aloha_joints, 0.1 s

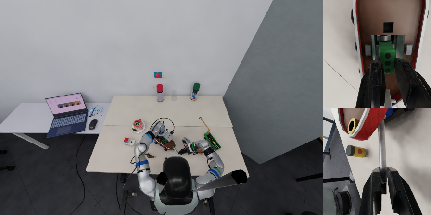R joints -49 -50 36 12 61 65 51, 255 -64 49, -10 81 -58, 58 -43 -69, 9. L joints -106 34 -102 37 -29 -5 -73, 345 63 109, -2 -11 -99, -81 58 -5, 18. Camera -72 47 1008, 63 2 -78, 0 -100 -3
[-1.854, 0.601, -1.785, 0.648, -0.512, -0.084, -1.279, 0.22, -0.847, -0.868, 0.634, 0.213, 1.057, 1.142, 0.886, 0.11]

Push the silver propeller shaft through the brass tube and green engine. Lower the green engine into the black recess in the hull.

[-1.855, 0.599, -1.793, 0.642, -0.501, -0.080, -1.275, 0.00, -0.847, -0.868, 0.634, 0.213, 1.057, 1.142, 0.886, 0.00]
